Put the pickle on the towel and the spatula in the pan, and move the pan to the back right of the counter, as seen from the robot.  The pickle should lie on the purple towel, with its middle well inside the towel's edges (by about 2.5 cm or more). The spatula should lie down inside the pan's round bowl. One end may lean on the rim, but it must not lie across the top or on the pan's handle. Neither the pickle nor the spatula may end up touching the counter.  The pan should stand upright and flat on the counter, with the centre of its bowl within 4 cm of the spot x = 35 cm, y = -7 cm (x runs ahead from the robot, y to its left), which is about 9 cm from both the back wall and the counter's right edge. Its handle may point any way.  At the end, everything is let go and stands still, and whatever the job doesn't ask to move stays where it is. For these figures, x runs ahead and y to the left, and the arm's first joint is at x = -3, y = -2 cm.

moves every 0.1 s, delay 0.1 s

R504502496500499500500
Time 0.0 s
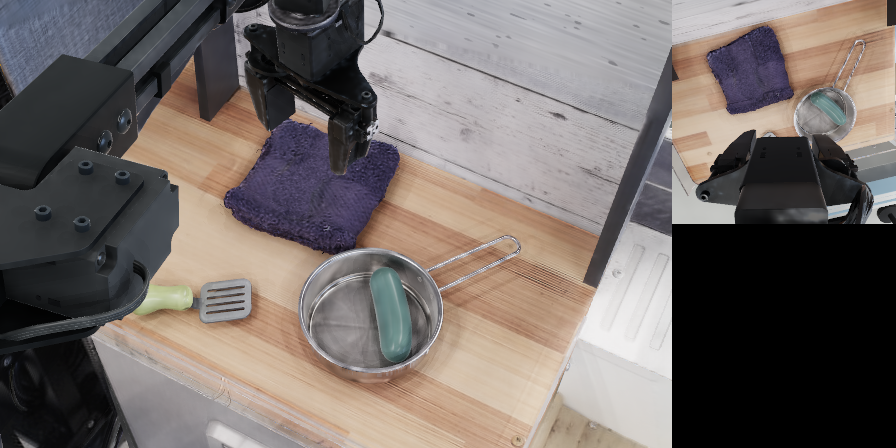C554 R496621355501600494428504569052

R509502492501497499500
R517508483502484500494
R524512476503472501494
R525513474503467501489
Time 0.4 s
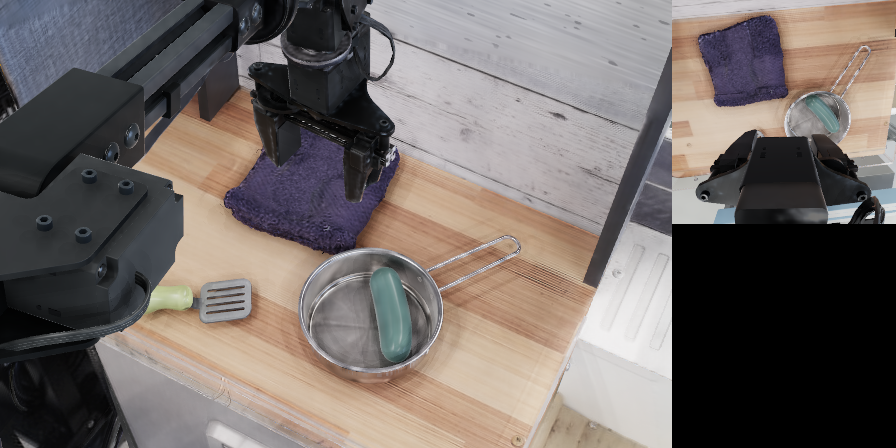C554 R499626351500600494416503554048

R525516476504463501492
R520523481503465502490
R517528484502470502493
R511523491501483501500
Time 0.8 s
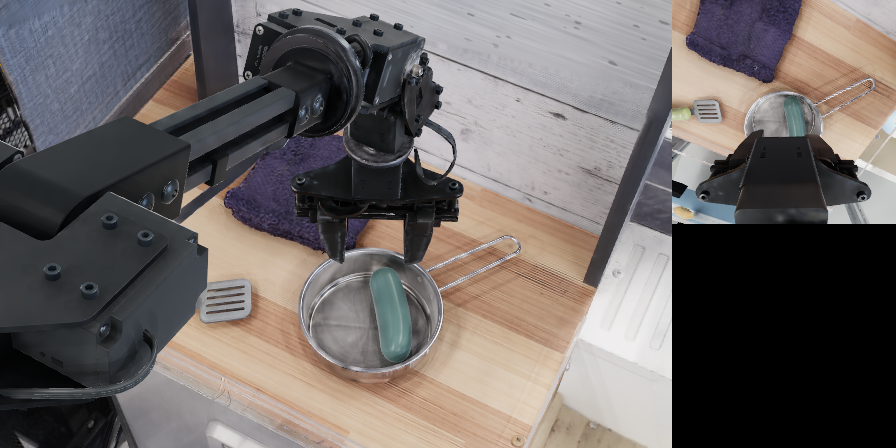C554 R506633342498600497400498507037

R505518495500495500500
R503508500
R502502500
R503499501
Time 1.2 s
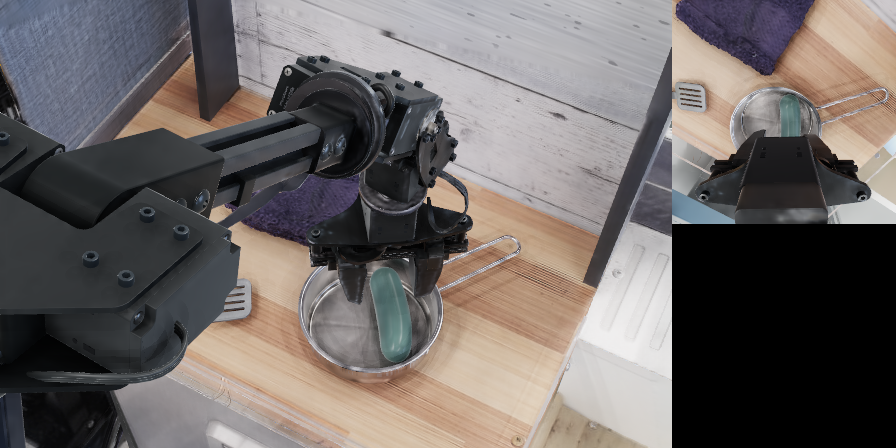C554 R508640340497600498400497491033

R503499501
R502499501
R502499501
R503499501
R502499500
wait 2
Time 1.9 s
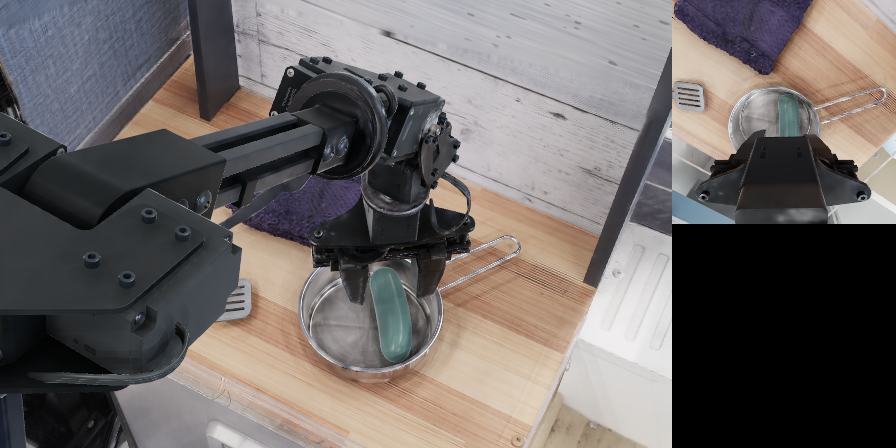C554 R508640340497600498400497491033

hold
R501506501
R501514501
R500521500
R499525499
R498521497
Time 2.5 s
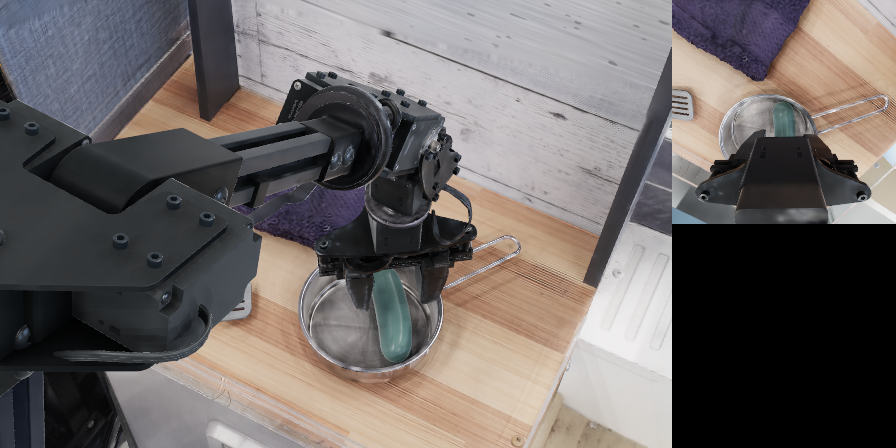C554 R509645341499600500400499491033

R498515497
R498509499
R498507499
R499504499499500500467
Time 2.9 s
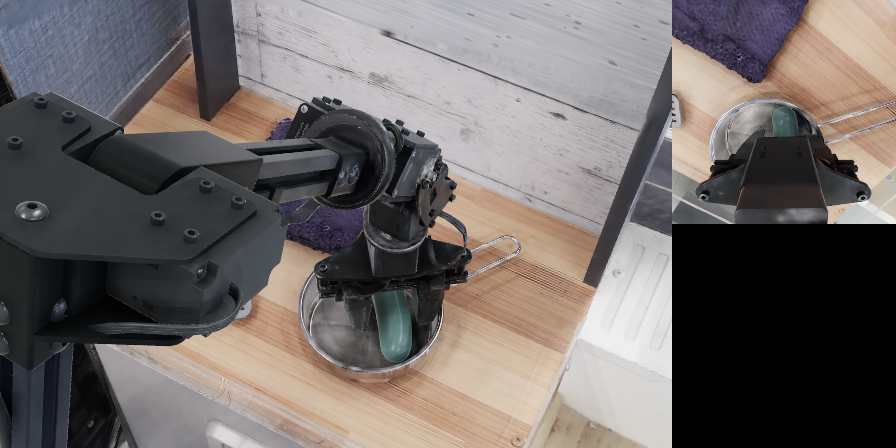C554 R509650340498600499400498491033

R499502499499500500467
R498501499500500500478
R498501499500500501479
R499501499500500501479
R500496501
R502490504
R500479503
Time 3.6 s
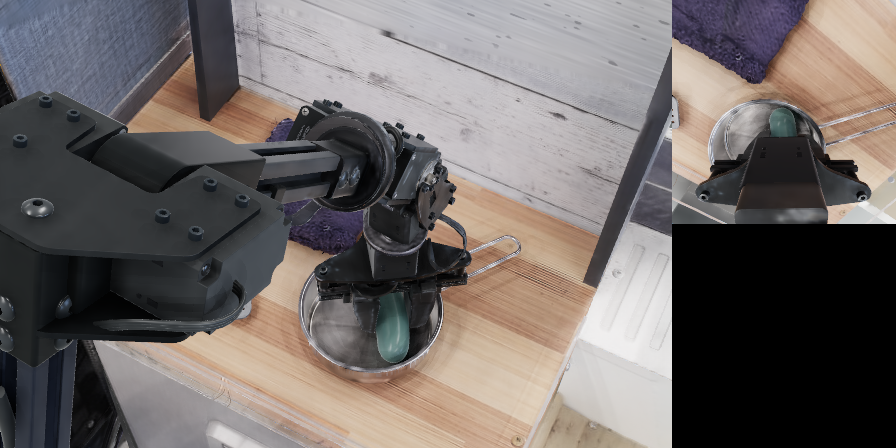C554 R509651340498600498400498491022

R498468501
R498469501
R498475502
R499485501
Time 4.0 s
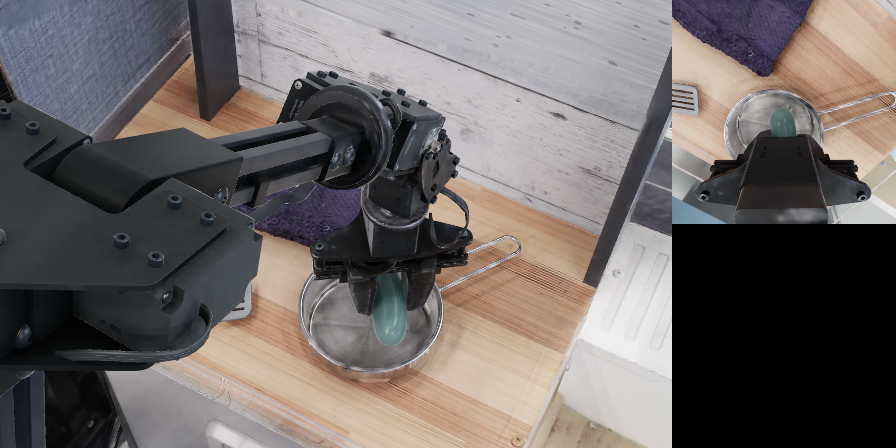C554 R508643339496600497401496491022

R500491501
R500494501
R500494502
R500495501
R500495501
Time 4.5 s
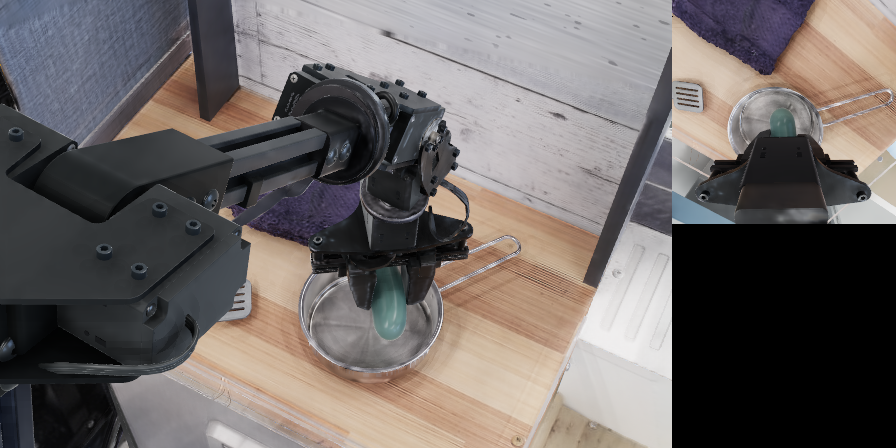C554 R508642339496600498401496491022

R500496501
R500497501
hold
hold
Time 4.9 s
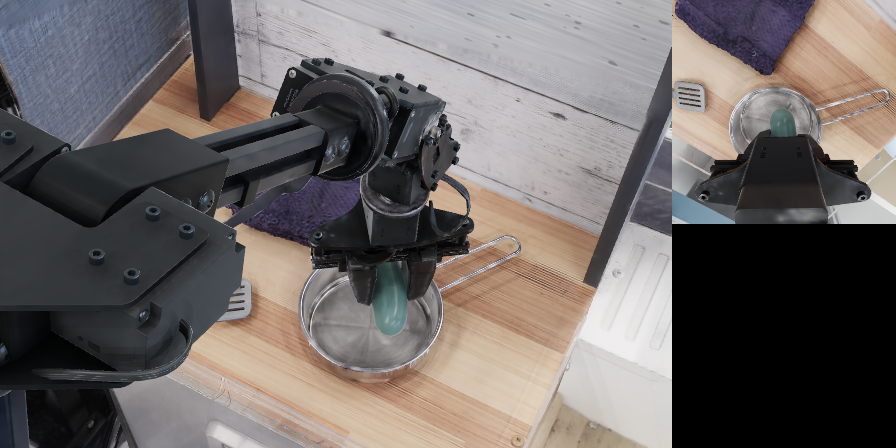C554 R508641340497600498401497490022

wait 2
R498497505500502499490
R496495510
R489495525500510500490
R482498537499520500490
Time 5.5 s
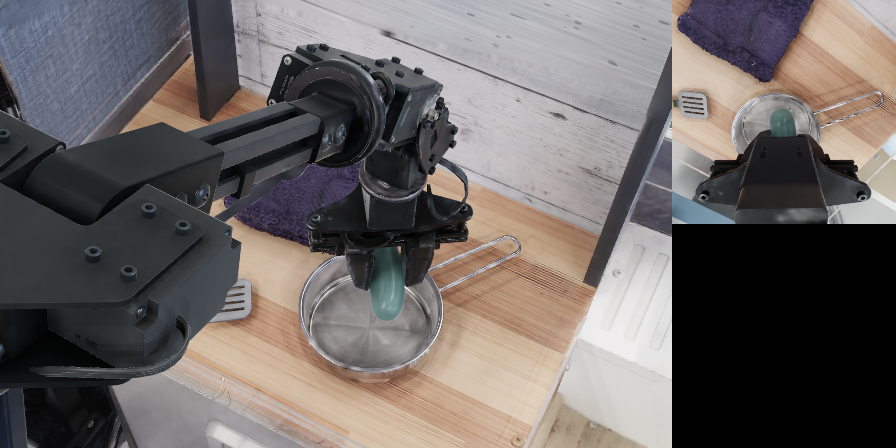C554 R507638343497600500400497498022

R476504548499526500490
R472510553498532501490
R476520546497520501490
R479529537497505501490
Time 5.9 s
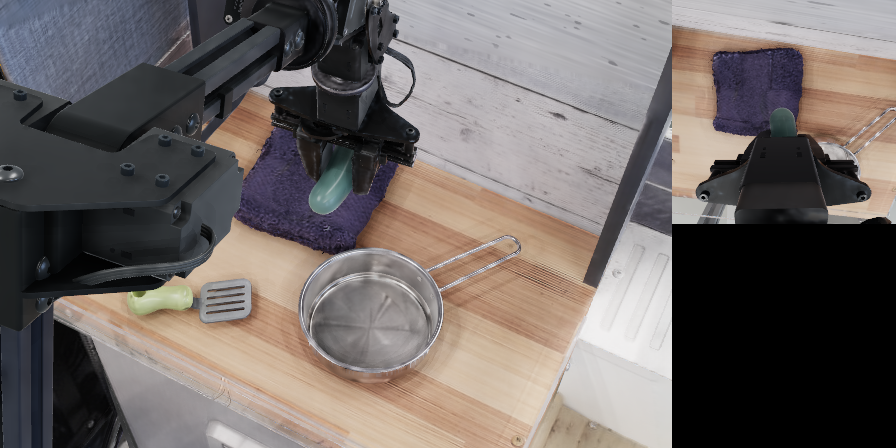C554 R501636360497600502408497539022

R487532519497501501490
R493529506
R498522501
R499517500
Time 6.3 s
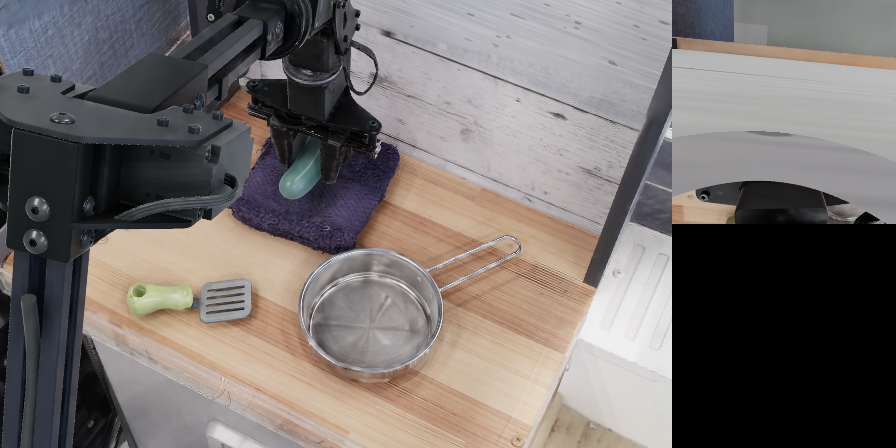C554 R496645370496600499410497543022

R499512500
R499510500
R499509500499499500514
R499507500499499500513
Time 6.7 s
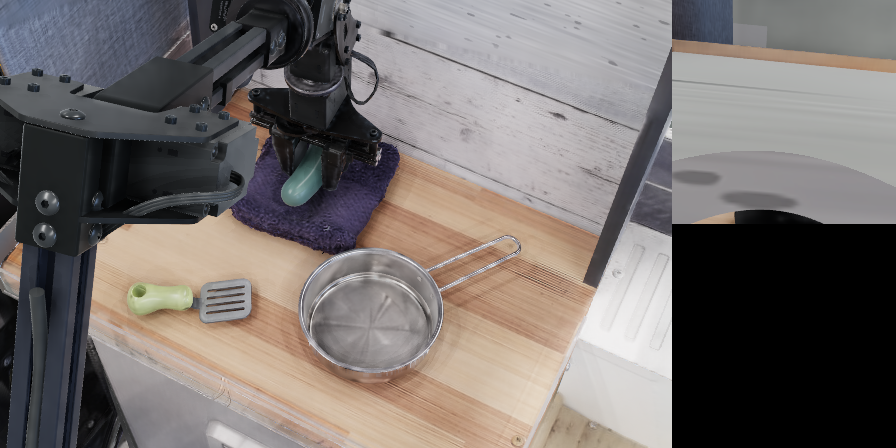C554 R496648370497600499410497543023

R498506499500500500510
R498506499
R499505500
R499504499
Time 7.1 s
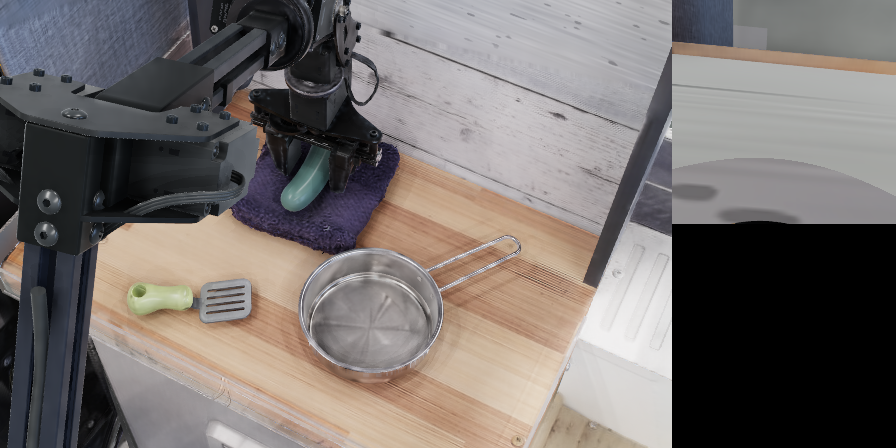C554 R496648371497600500410497543034

R499504499
R499503500
hold
hold
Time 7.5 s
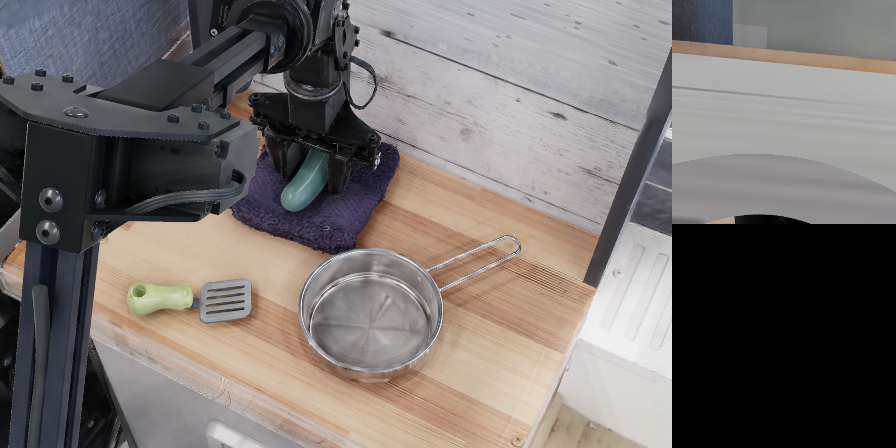C554 R496649371497600500410497543034

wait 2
R501494502
R501487504
R499479501
R498470499
R487474487500513499500
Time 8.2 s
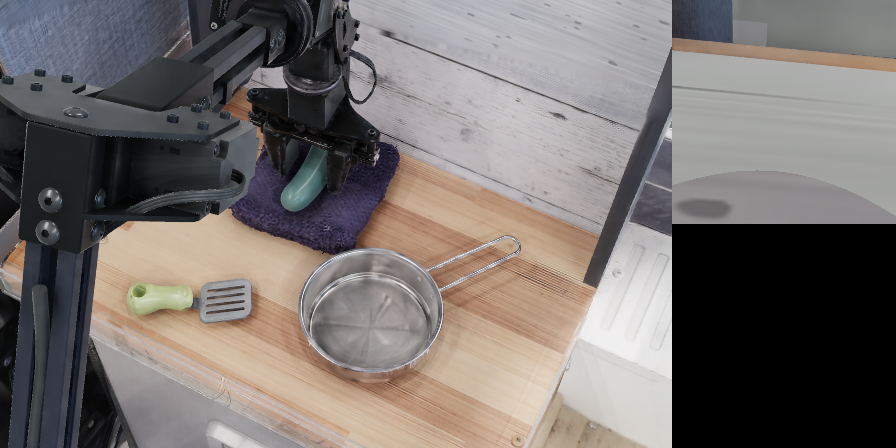C554 R495647370496600497410497543034

R476479477502526499500
R472486472502532499500
R472490474501538499500
R474491475501539499500
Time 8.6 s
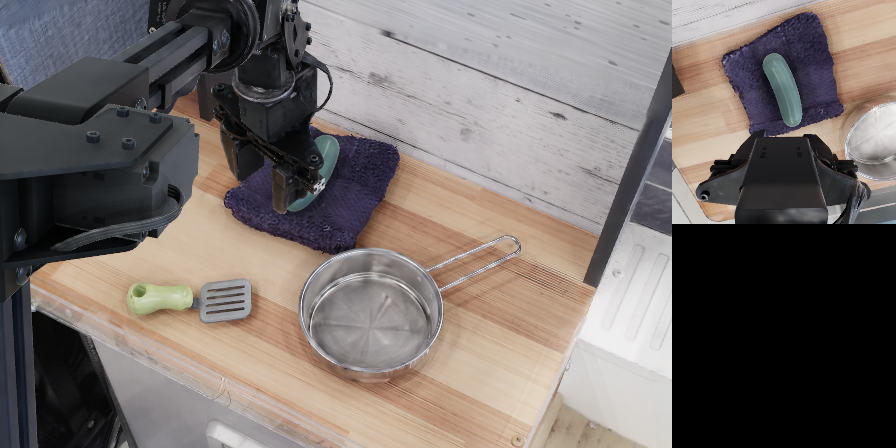C554 R487641361496600498437499578034

R474492475502539499500
R472493473502534499500
R472495471502529499500
R478496478502516499500
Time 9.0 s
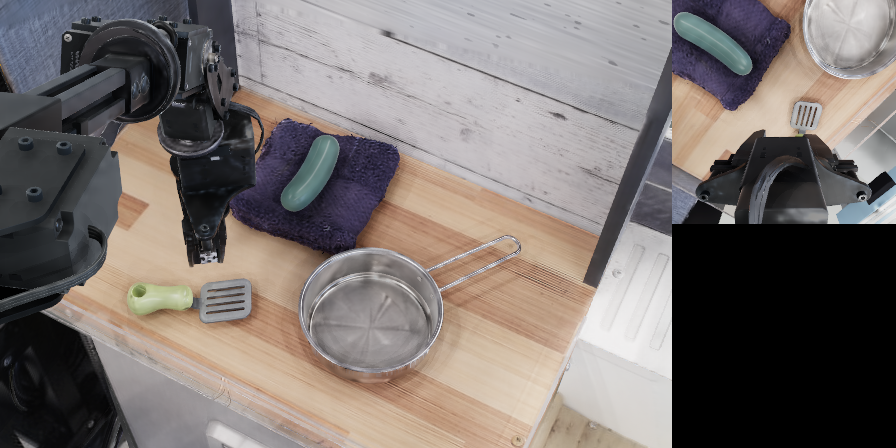C554 R477641350497600499490501600034

R485497486501503499500
R494497495
R498497499
R500496501
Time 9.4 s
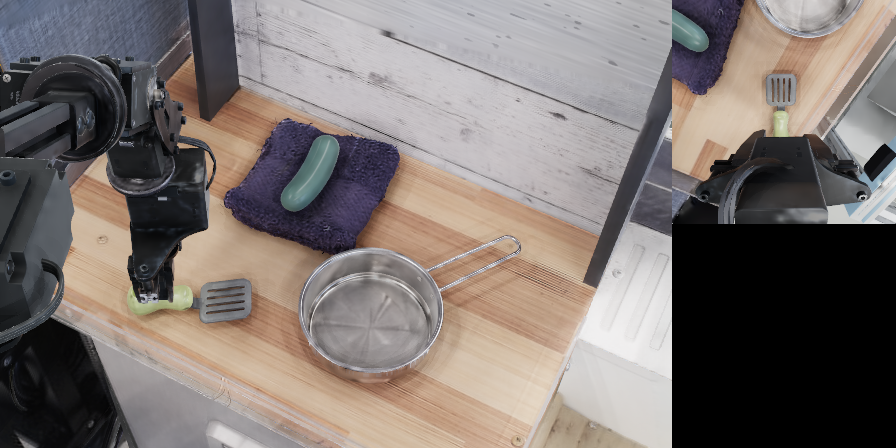C554 R471641344497600498500502600034

R501496502
R501496501
R501496501
R501497501
hold
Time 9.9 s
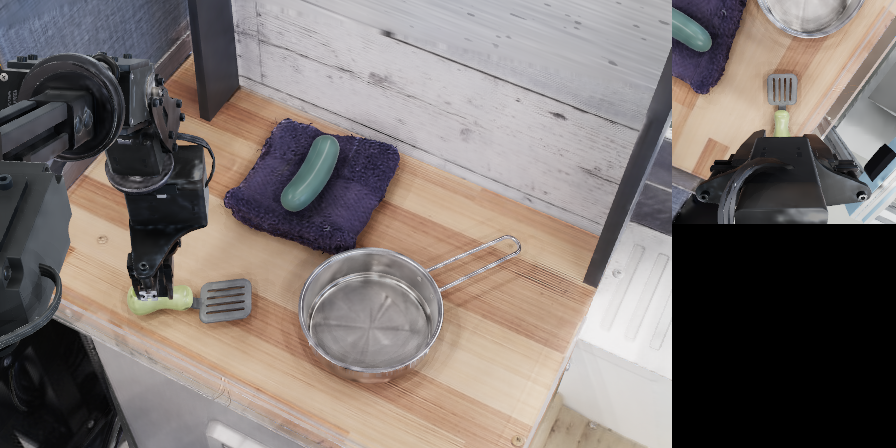C554 R471641345498600499499501600034

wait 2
R501507501501501500500
R503515500
R502524499
R501531498499501500500
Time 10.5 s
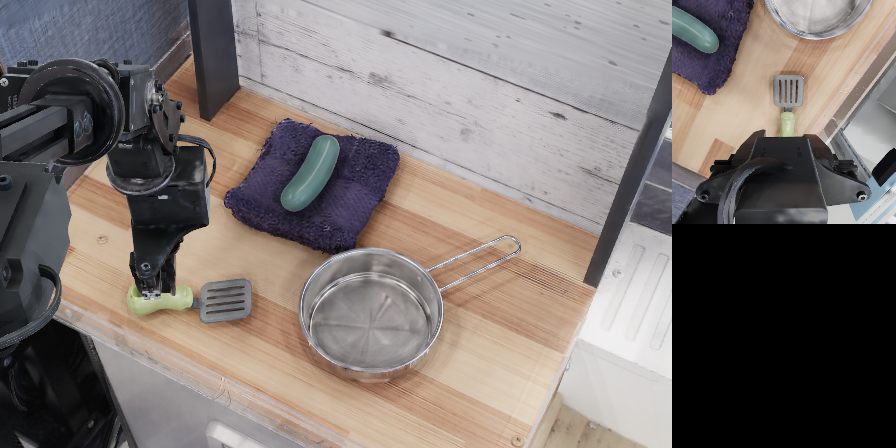C554 R472642346498600504499496600034

R500528496
R500520495497501501500
R500514497
R500510498
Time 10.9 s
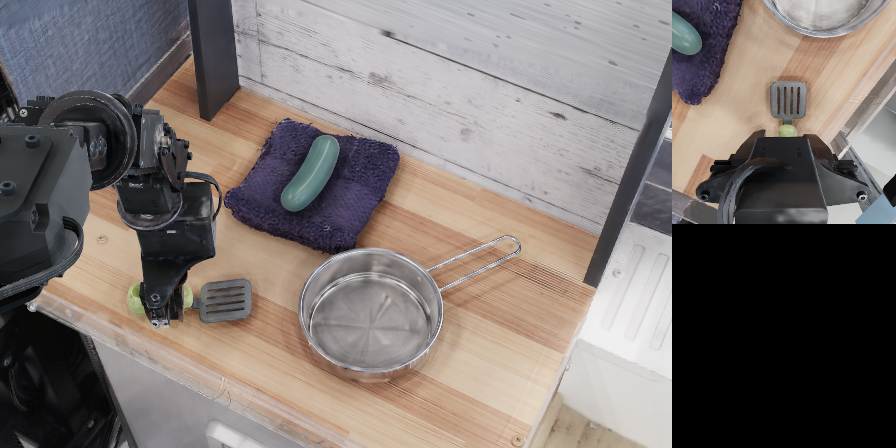C554 R472650346499600504499496600034

R500507497498501500466
R500505497498501500466
R500504498499501500481
R500504498499500500483
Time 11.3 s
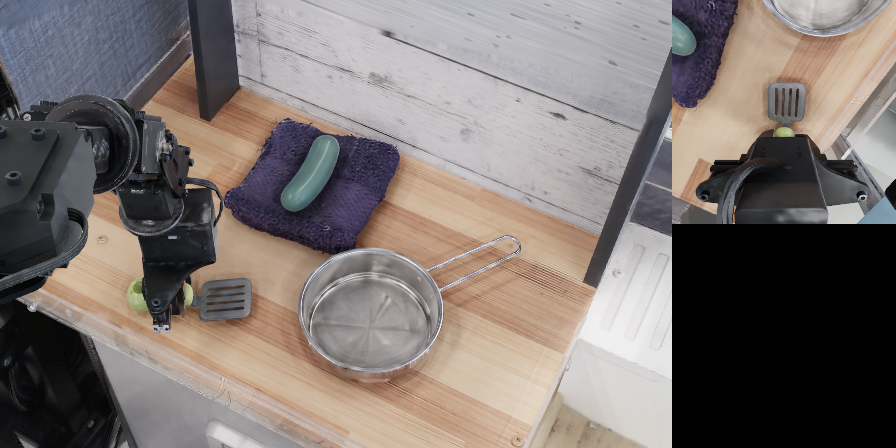C554 R472651346499600503500497600018

R500504498499500501483
R500504498499500501483
R501497501
R500490504
R500477503
R500465502
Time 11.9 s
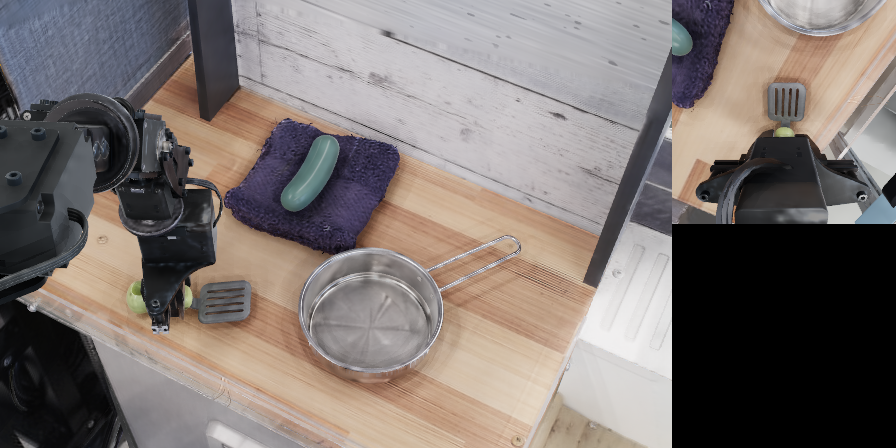C554 R472651345498600500500500600018

R500466503
R500472504503500500490
R500484502
R500490502
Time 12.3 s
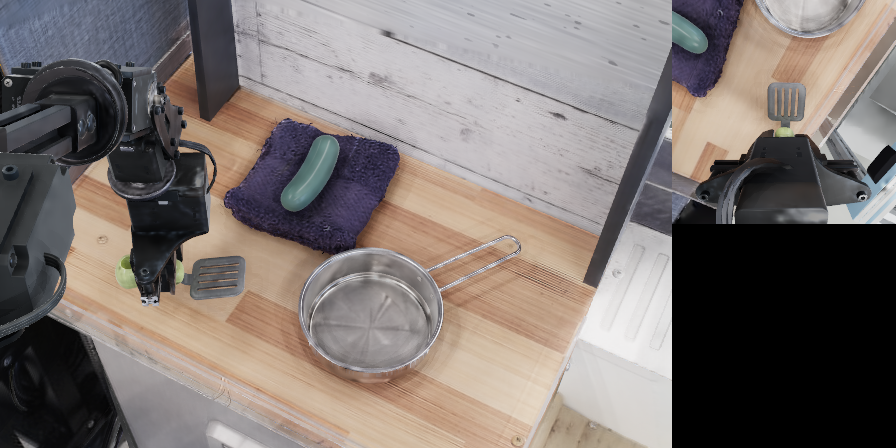C554 R472642345498600499501501600018

R500493502
R500494502
R500494502
R500494502
R500496501
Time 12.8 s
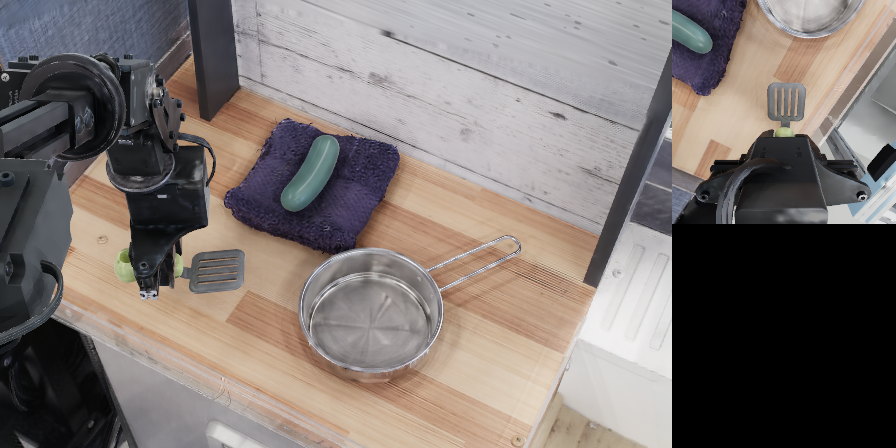C554 R471641345498600500501500600018

R500498500
hold
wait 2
R506497499500498499490
R512494497500497499490
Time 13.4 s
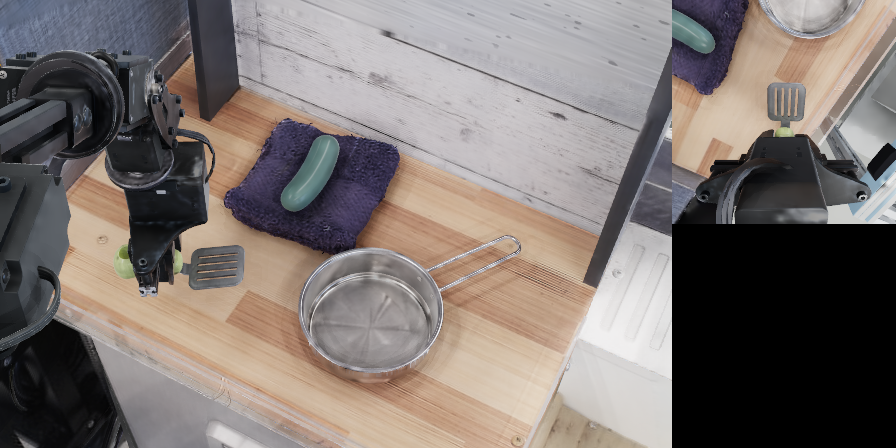C554 R472640345498600500500500600018

R527494493502482496490
R540495490502468493490
R543498489504463492490
R541500489505460491490
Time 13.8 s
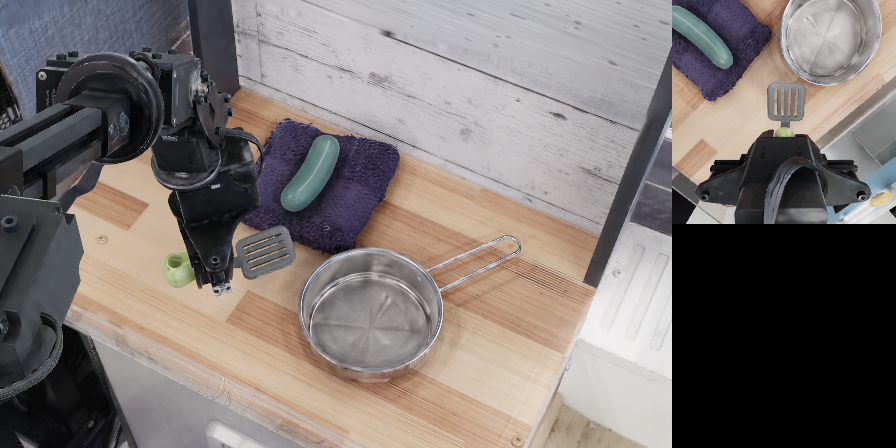C554 R482637343503600503464498593018

R543502487506460492490
R545504487507460493490
R540514487506476496490
R533522488503492499490
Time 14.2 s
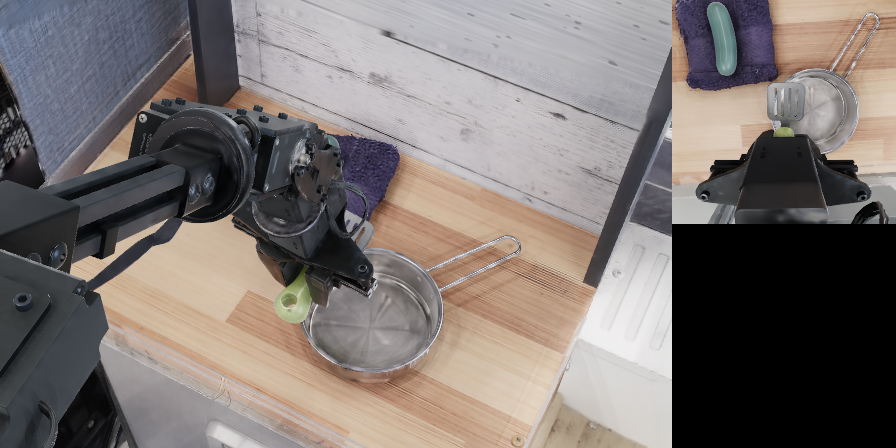C554 R498638339508598517415498553018

R518526492
R506531493
R500525496
R499519496
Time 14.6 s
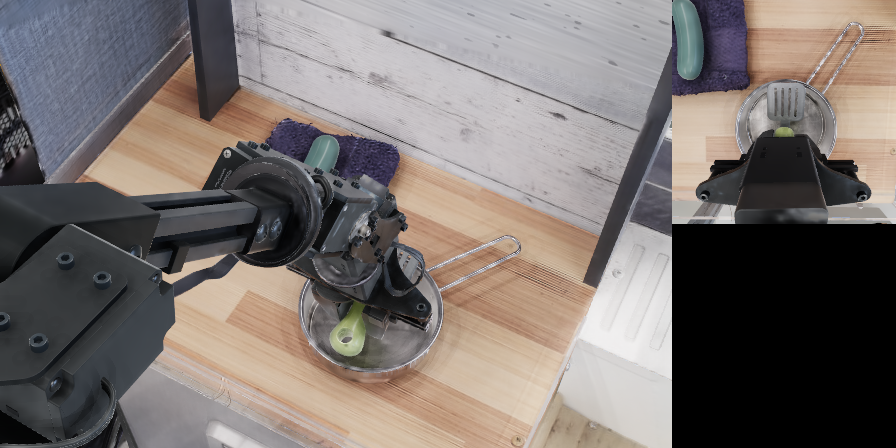C554 R504646338508598520413497549018

R499512498
R499509497
R500507498500500500514
R499506498499500500510
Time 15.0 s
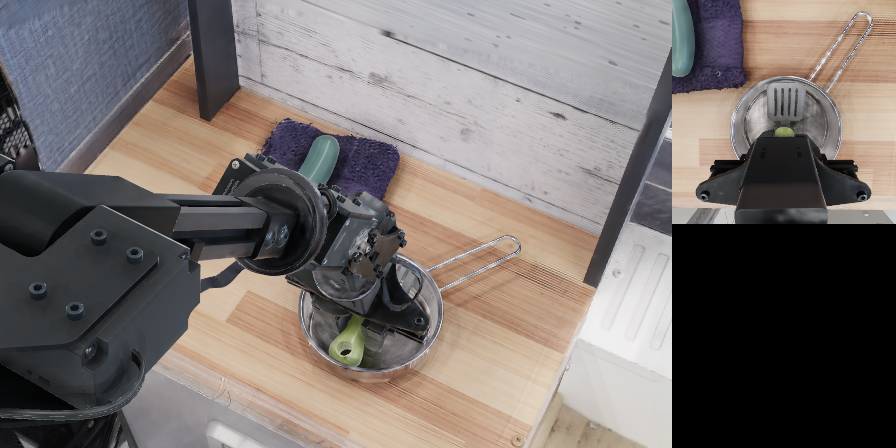C554 R504649338508598520413497549019

R499505498499500500507
R499505497
R499505498
R499503499
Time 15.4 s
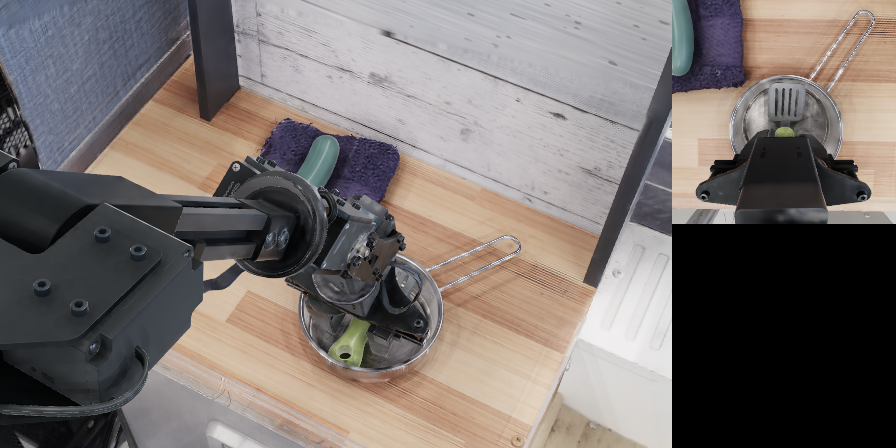C554 R504649337508598520413497549027

R500502499
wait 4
R501493502
R503486504
R501475505499500500500
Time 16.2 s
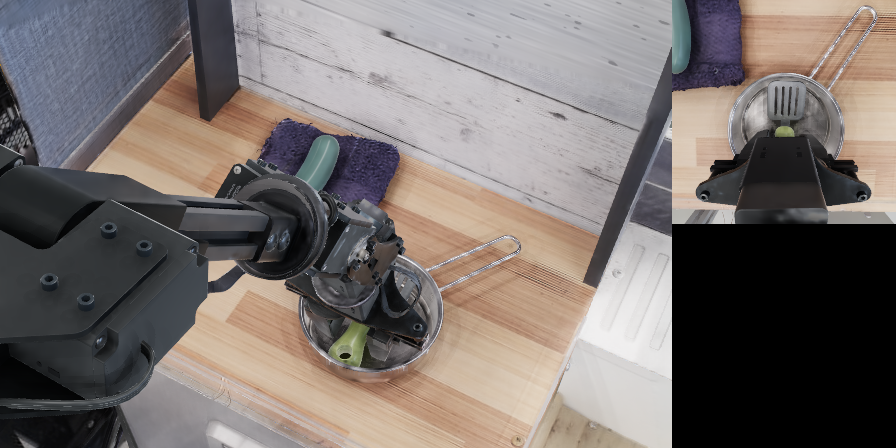C554 R504650337507598518413497549027

R499464506499500500500
R487470516490501499500
R477482525480501499500
R475494524485497500495
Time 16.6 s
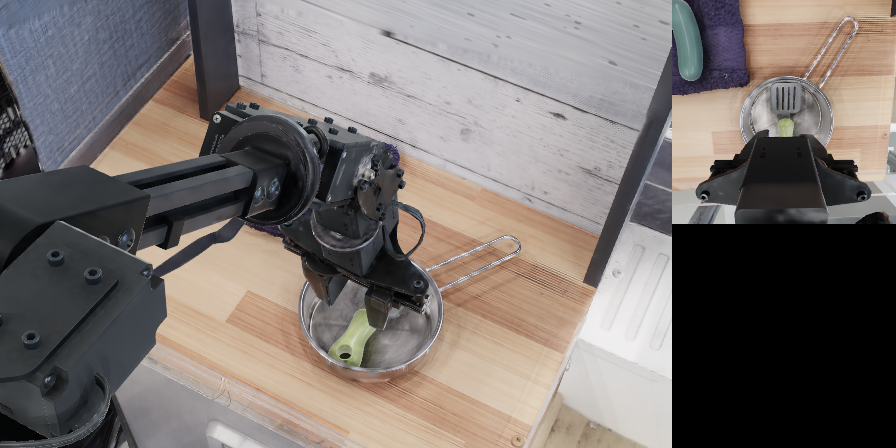C554 R502640339507600506416502554027

R479505515492497501495
R489504505496498500500
R497500503
R499499501
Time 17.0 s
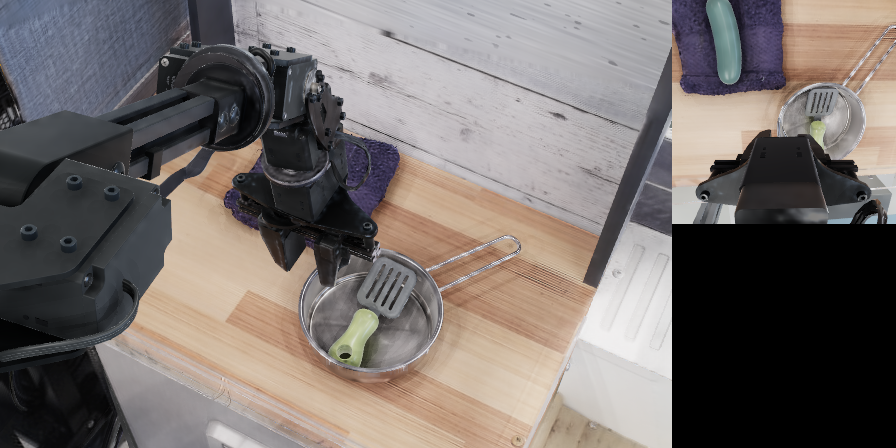C554 R496640344506600496414507550023

hold
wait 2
R499505501
R499511501
R499517501
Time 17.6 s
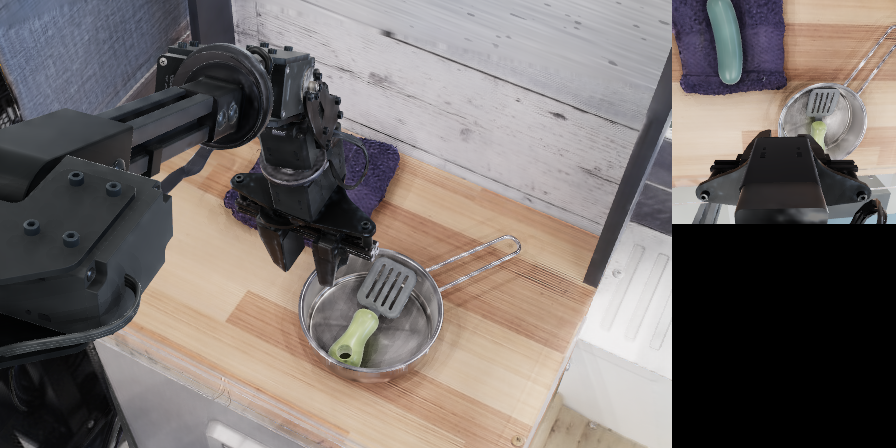C554 R496641345506600495414508550023

R500520500499500500500
R499517499
R499513499
R500508500
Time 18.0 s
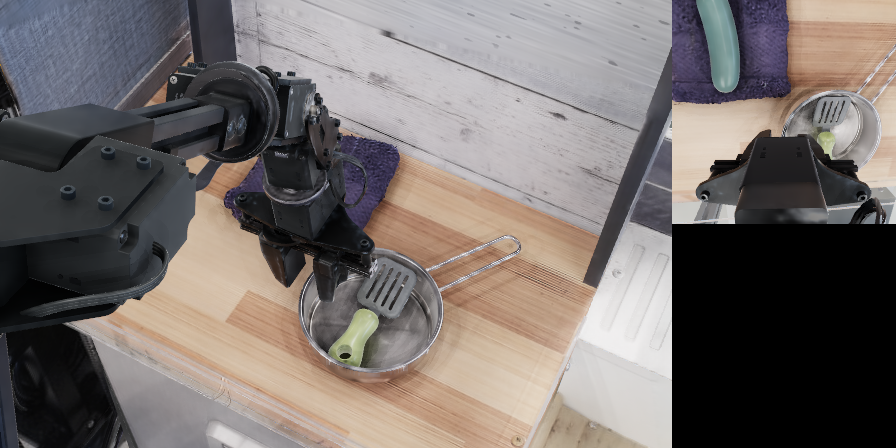C554 R496647345506600494414508550023

R500506500
R500504499501500499477
R500503499501500499477
R499501500500500500490
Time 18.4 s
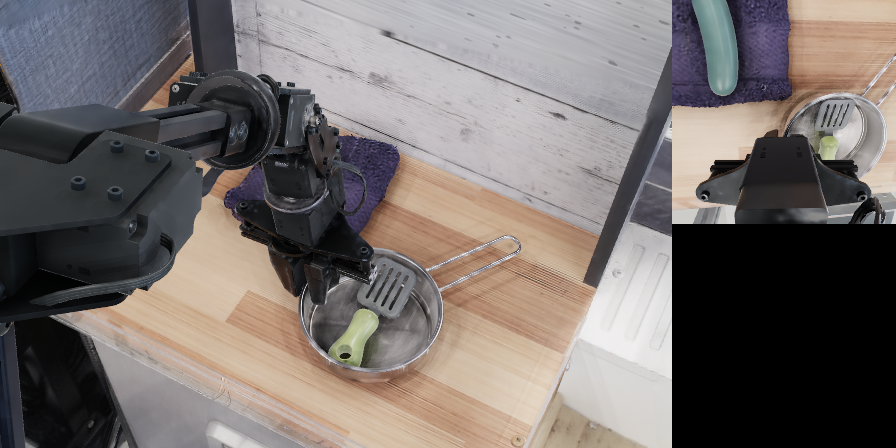C554 R496649345507600494414509550010

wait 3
R500494502
R501486504
R500481501
R500478502
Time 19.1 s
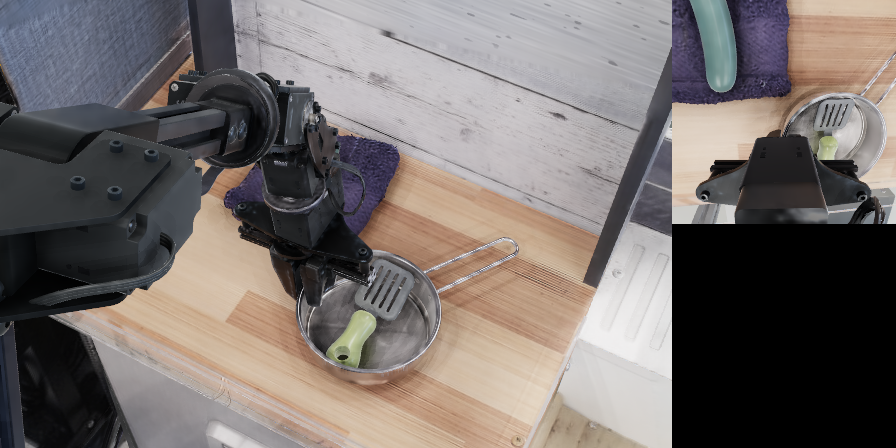C554 R496648344506599491414510550005

R501482503
R501489503
R501493502
R501493501
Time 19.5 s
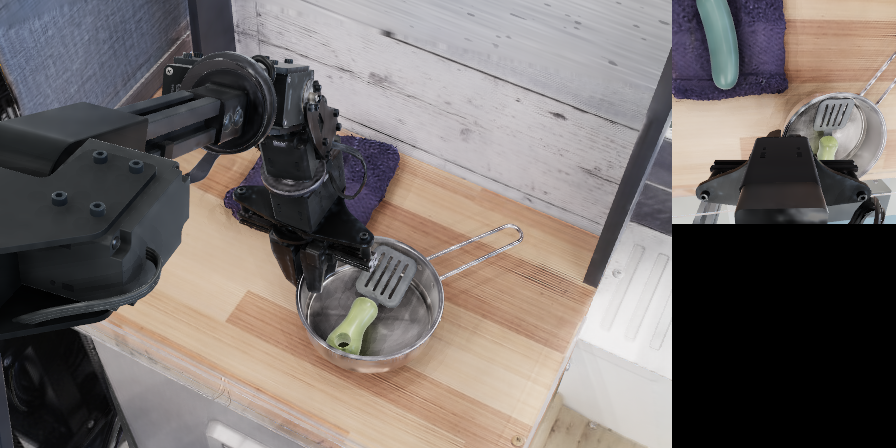C554 R496645345506599492414510551005

R501493502
R501494501
R501496502
R501498501
R500498500
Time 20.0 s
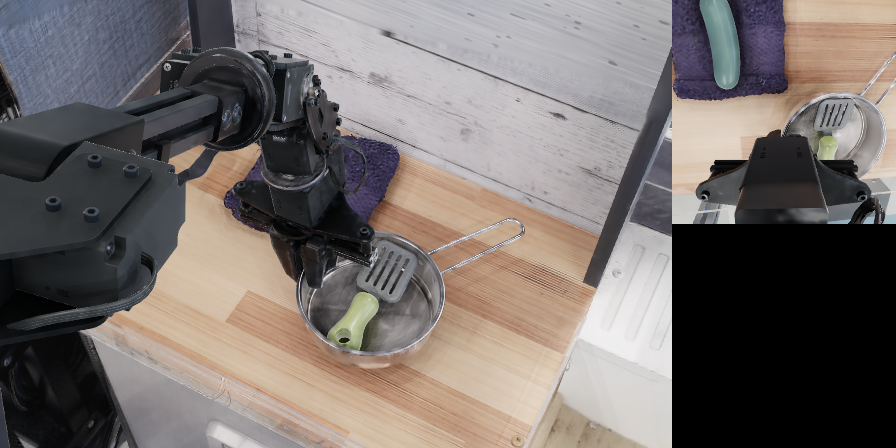C554 R496643345507599492414510551005

hold
hold
hold
hold
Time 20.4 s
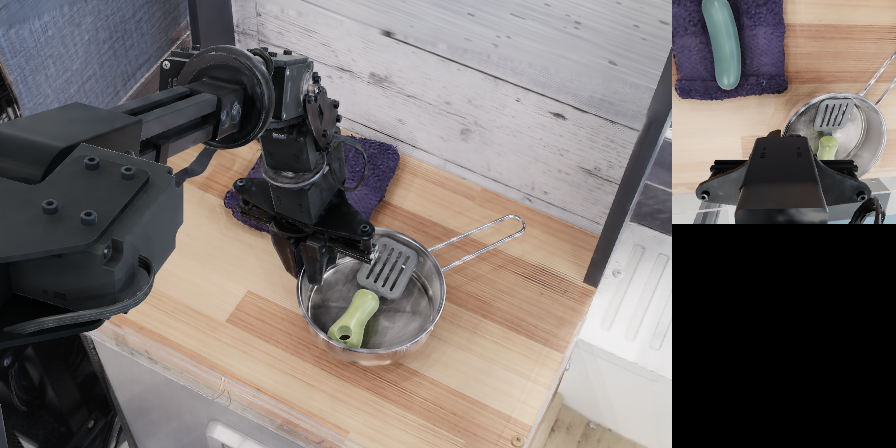C554 R496643345507600493414510551005

R506499504500503500496
R512498508500507500496
R522500514500524500496
R529503517500541501496
R534509517499545501496
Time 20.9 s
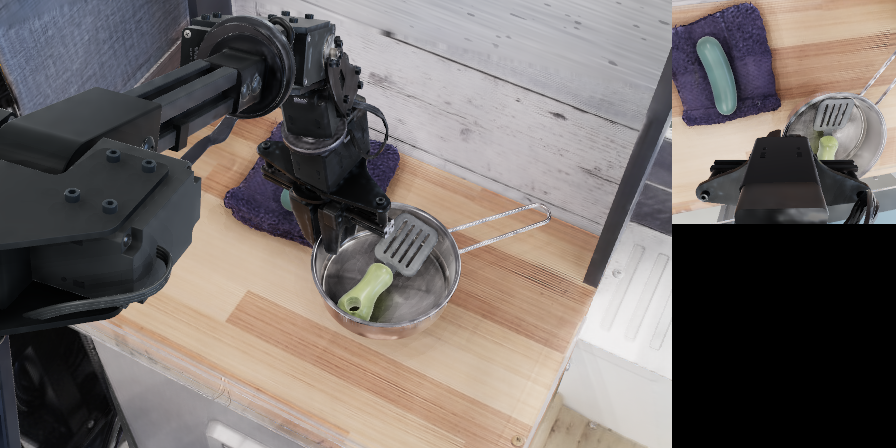C554 R501640351507600494427509568005

R535511518499544501496
R527518514499526501496
R520524508499509501496
R510523502498504501496
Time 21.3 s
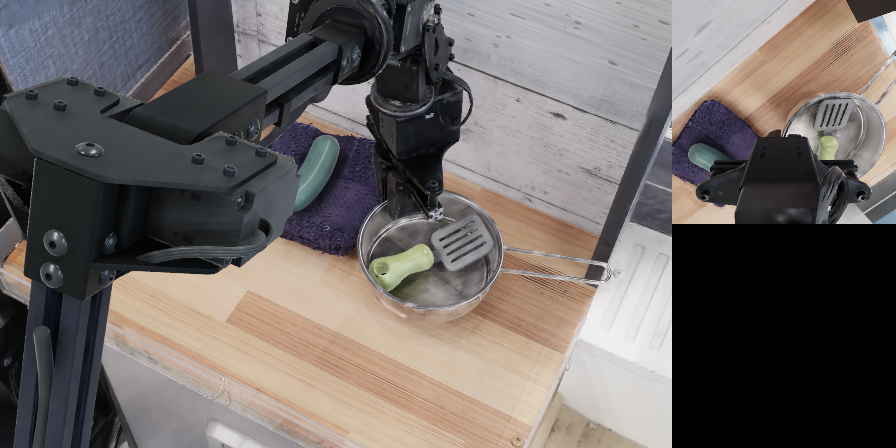C554 R513643358503600492465508593005

R504519500
R502513500
R501510500
R501507500500501500518
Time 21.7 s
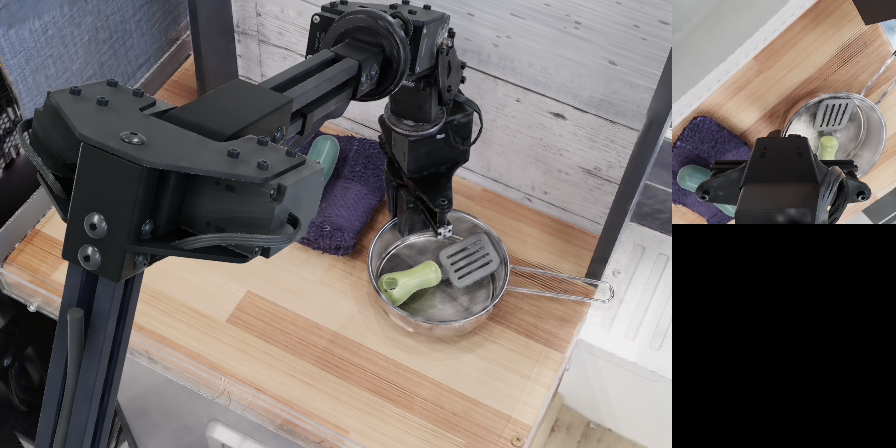C554 R514647358502599490466510594005

R501506500500501500518
R501505500500502500513
R501505500
R501505499
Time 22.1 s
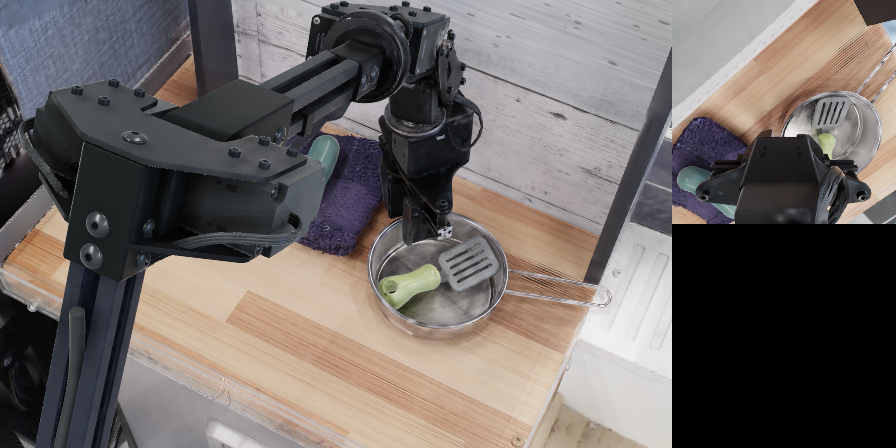C554 R514648358502600490466510594022

R501505499
R500505500
R500504499
R501502499
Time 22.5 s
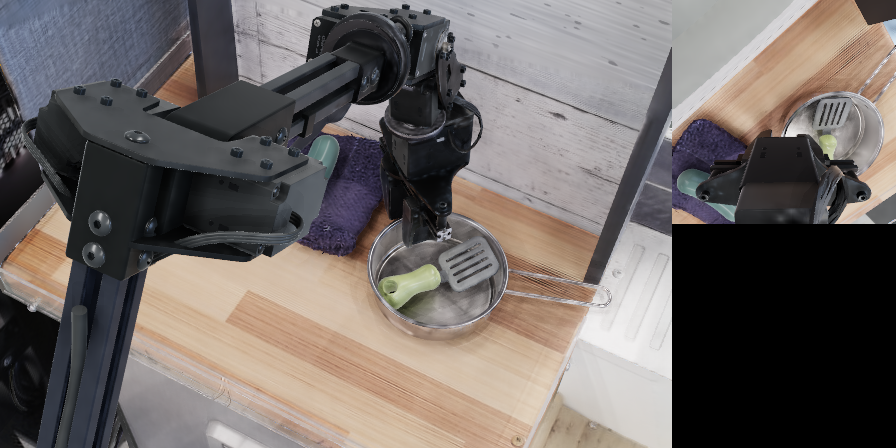C554 R515649359502600491467510594022

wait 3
R499495501
R499489501
R500475501
R500463500501500501500
